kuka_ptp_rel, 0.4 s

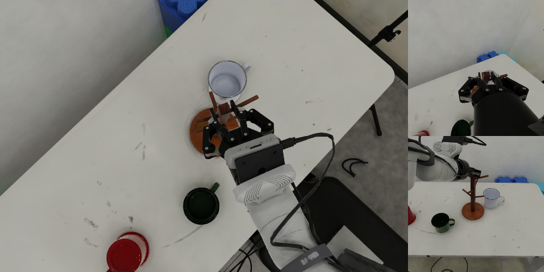R joints 82 69 148 -120 -89 -53 97, 540 -31 311, 84 -11 -53, -13 -99 1, 41. Camera 433 70 914, 13 -7 -99, -47 -88 0

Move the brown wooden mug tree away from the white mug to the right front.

GRIP(0.0)
